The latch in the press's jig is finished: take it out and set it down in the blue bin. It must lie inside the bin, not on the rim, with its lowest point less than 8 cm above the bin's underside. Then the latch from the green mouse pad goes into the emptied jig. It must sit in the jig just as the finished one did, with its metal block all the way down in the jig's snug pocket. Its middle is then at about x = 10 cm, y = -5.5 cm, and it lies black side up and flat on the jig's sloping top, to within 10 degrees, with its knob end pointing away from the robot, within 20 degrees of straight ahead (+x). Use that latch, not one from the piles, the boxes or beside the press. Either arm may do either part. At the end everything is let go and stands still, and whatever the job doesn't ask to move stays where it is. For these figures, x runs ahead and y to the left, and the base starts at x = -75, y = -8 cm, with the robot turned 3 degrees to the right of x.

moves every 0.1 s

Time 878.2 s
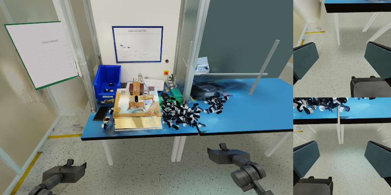C536 R599675365499568573600501501083e606637250 L405689352503568573600497499082e398640235 E500536

R494494495498499499460 L506489496499500500474 B500500498
R489490489497499499460 L510477492498500501474
R482483484496499498461 L518464488497500500487
R477479479494499497479e510496507 L524455485496500500500
R473475477493498498490e513495512 L528450483495500500500
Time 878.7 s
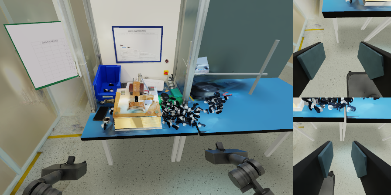C536 R590667357499574567600498504032e606636251 L414673345503574567600496500057e405640236 E500536

R475475476493497496500 L530448482495499500500
R472473477494497497500 L534450484494498501500
R483484488497499499500e504479504 L520471490497500500500e532479502
R484482487496499499500e506473505 L521468490497500500500e562464495
R493488489496500497500 L511478488496499500500
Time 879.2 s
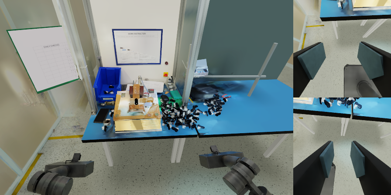C536 R579663348500580560599494509030e606635256 L428661338502579561600497501057e427638241 E500536

R483482488497499498500 L523470486496499497500
R477477478493498497500 L528462478492498502500e515470509
R483483486496499499500e497474503 L522471488497501499500
R484482487497499499500e497474503 L522473486496501499500
R480476479493498497500 L532466474491499501500e503482525
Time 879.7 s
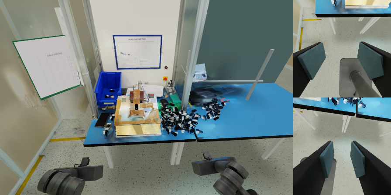C536 R569665339502585553599490512029e600635257 L441657327502586550600496503057e434636244 E500536

R471470477493498497500 L543460475491499500500e504487544
R470471478494498497500 L544466475490499500500
R469472477493498498500 L547472473489499501500
R470472477493498498500e471485524 L549477472488499501500
R474475481495498498500e478485523 L542486476490500501500
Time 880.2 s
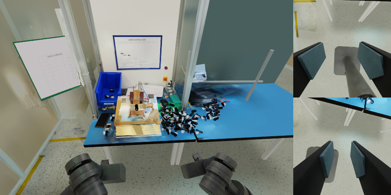C536 R554651326504591541597487518029e585629267 L466644311501595530600497507057e438627268 E500536

R479478485496498498500 L536493479491500501500
R484484489497499499500 L526497484493499500500
R490488492497500499500 L517497490496499500500
R496495495e506484502 L508499494
R500498498e507493504 L501499497
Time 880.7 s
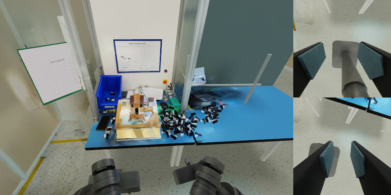C536 R547654321505593537597487521029e581629269 L477652305500598521600498508057e439627270 E500536

R504499500e501502504 Le499501505
Re496506504 Le499504510
Re496507504 Le499504511
B505500500
B510500500
B515500500
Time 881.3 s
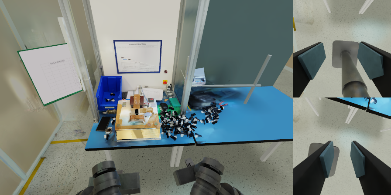C536 R547655321505593536597486521029e582629268 L477652305500598520600498508057e439627269 E500536

B518499500
B518499500
B518499501
B518499501
B518498500
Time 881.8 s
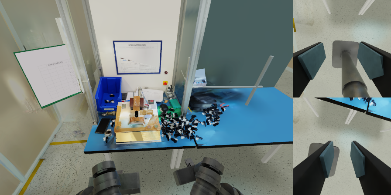C536 R547655321505593536597486521029e582629268 L477652305500598521600498508057e439627269 E500536

B519498500
B519498500
B519498500
B519499501
B519499501
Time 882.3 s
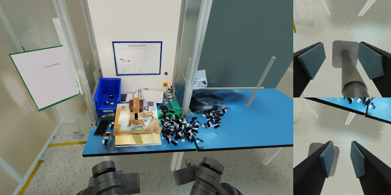C536 R547655321505593536597486521029e582629268 L477653305500598520600498508057e439627269 E500536

B518499500
B518498500
B518498500
B519498501
B519498501
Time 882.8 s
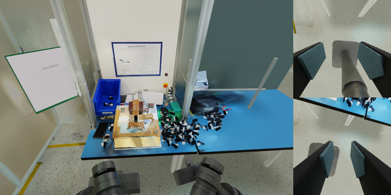C536 R547655321505593536597486521029e582629268 L477653305500598520600498508057e439627269 E500536

B519498500
B519498500
B518498500
B518499501
B518499501
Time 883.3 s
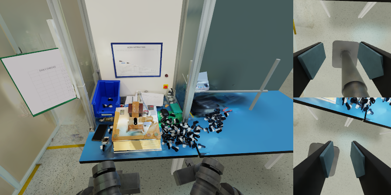C536 R547655321505593536597486521029e582629268 L477653305500598520600498508057e439627269 E500536

B519499501
B519498500
B519498500
B519498501
B518498501
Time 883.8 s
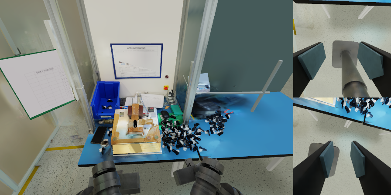C536 R547655321505593536597486521029e582629268 L477653305500598520600498508057e439627269 E500536

B518498501
B518499500
B519499500
B519499500
B519498501
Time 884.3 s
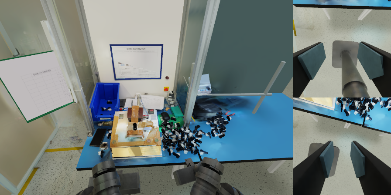C536 R547655321505593536597486521029e582629268 L477653305500598520600498508057e439627269 E500536

B519498501
B519498501
B518498500
B518498500
B518498500
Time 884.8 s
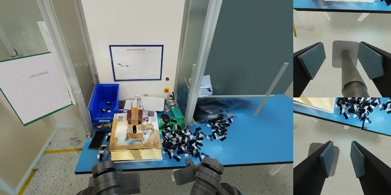C536 R547655321505593536597486521029e582629268 L477653305500598520600498508057e439627269 E500536

B519499501
B519499501
B519499500
B519498500
B518498500
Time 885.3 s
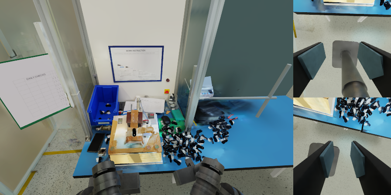C536 R547655321505593536597486521029e582629268 L477653305500598520600498508057e439627269 E500536

B518498501
B518498501
B519499501
B519499501
B519499500
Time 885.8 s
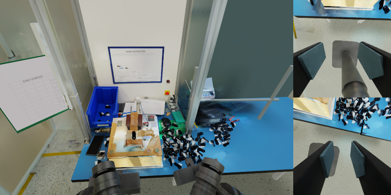C536 R547655321505593536597486521029e582629268 L477653305500598520600498508057e439627269 E500536

B519498500
B519498500
B519498501
B519498501
B518498500
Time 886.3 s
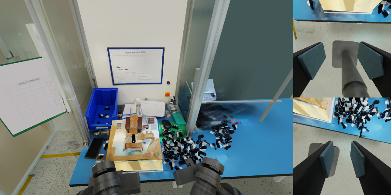C536 R547655321505593536597486521029e582629268 L477653305500598520600498508057e439627269 E500536

B518498500
B518499501
B518499501
B519499501
B519498500
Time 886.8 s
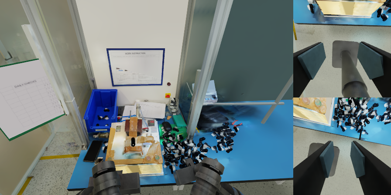C536 R547655321505593536597486521029e582629268 L477653305500598520600498508057e439627269 E500536

B519498500
B519498500
B519498501
B518499501
B518499501
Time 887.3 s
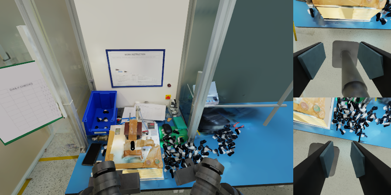C536 R547655321505593536597486521029e582629268 L477653305500598520600498508057e439627269 E500536

B518499501
B519498500
B519498500
B519498500
B519498500
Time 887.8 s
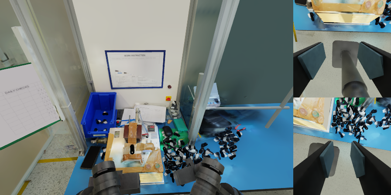C536 R547655321505593536597486521029e582629268 L477653305500598520600498508057e439627269 E500536

B518498501
B518498501
B518498501
B519499500
B519499500
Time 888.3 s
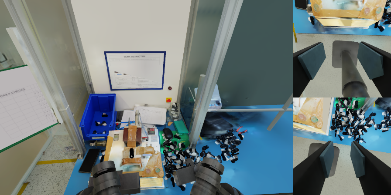C536 R547655321505593536597486521029e582629268 L477653305500598520600498508057e439627269 E500536

B519499501
B519498501
B519498500
B518498500
B518498501
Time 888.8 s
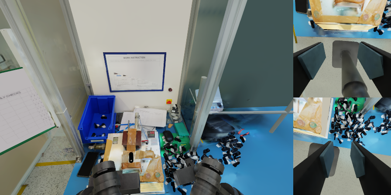C536 R547655321505593536597486521029e582629268 L477653305500598521600498508057e439627269 E500536

B518499501
B519499500
B519499500
B519498501
B519498501
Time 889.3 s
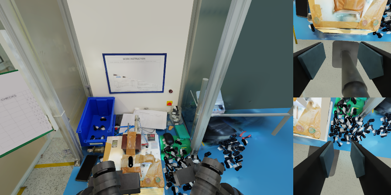C536 R547655321505593536597486521029e582629268 L477653305500598520600498508057e439627269 E500536

B518498500
B518498500
B518498501
B519498501
B519499500
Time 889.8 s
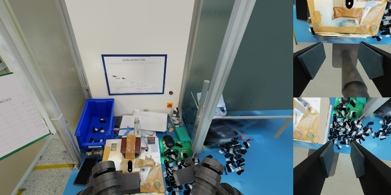C536 R547655321505593536597486521029e582629268 L477653305500598520600498508057e439627269 E500536

B519499500
B519499500
B518498501
B518498501
B518498501
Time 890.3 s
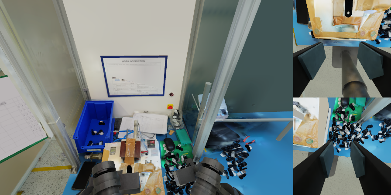C536 R547655321505593536597486521029e582629268 L477653305500598521600498508057e439627269 E500536

B519498500
B519499500
B519499501
B519499501
B519498501
